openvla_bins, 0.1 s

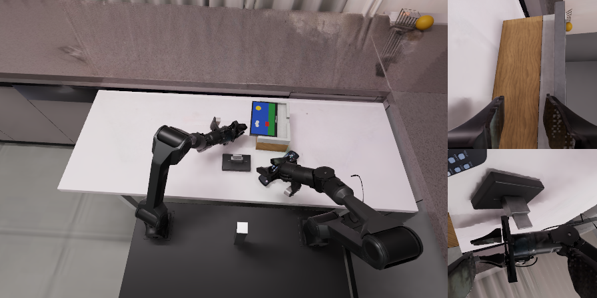R 159 65 889, -68 -13 72, -72 31 -62, 79. L 83 -89 1055, 80 -33 50, 30 -50 -81, 34. Camera 947, 0 -48 -88

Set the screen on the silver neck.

128 128 128 128 128 128 204 128 130 129 127 126 129 86
